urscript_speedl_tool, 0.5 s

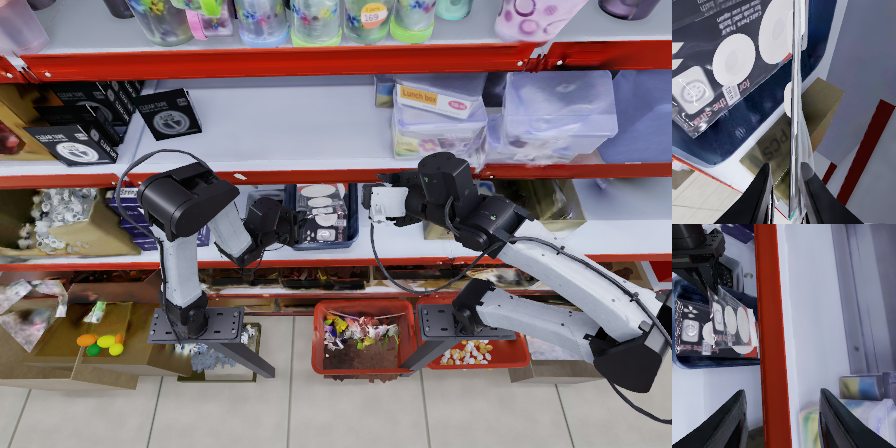R 81 588 413, -58 50 64, 5 -77 64, 44. L -108 841 497, 52 54 66, 0 -77 63, 18. Camera 1024, -2 87 49, 100 2 0

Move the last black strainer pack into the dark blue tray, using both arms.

speedl(in_tool([0.000, 0.000, 0.000, 0.00, 0.00, 0.00]), a=5) # right
rq_move(142) # right
speedl(in_tool([0.051, -0.102, 0.085, 0.45, 0.28, 0.05]), a=5) # left
rq_move(149) # left
